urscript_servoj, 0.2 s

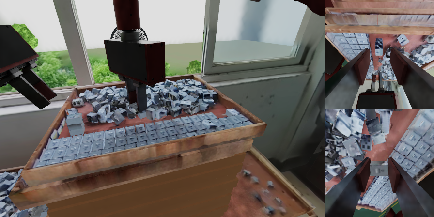R joints 50 114 -23 -37 -28 -104 -62, 437 -22 44, -1 0 -100, -86 -52 1, 28. L joints -49 66 15 -72 34 -90 36, 442 176 84, 1 -41 -91, 100 5 -1, 33. Torso joints 338. Base. Head -14 30. Camera 85 -11 223, 85 -18 -49, -22 -97 -2
servoj([0.8790, 1.9839, -0.4001, -0.6531, -0.4897, -1.8165, -1.0846]) # right
rq_move(176) # right
servoj([-0.8507, 1.1491, 0.2632, -1.2602, 0.5974, -1.5661, 0.6219]) # left
rq_move(163) # left
set_torso([0.338])
set_base([0.000, 0.000, 0.0000])
set_head([-0.2447, 0.5216])

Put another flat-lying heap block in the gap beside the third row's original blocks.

servoj([0.8858, 1.9095, -0.3910, -0.7431, -0.5053, -1.8064, -1.0139]) # right
rq_move(255) # right
rq_move(164) # left
set_base([0.000, 0.000, 0.0009])
set_head([-0.2435, 0.5206])
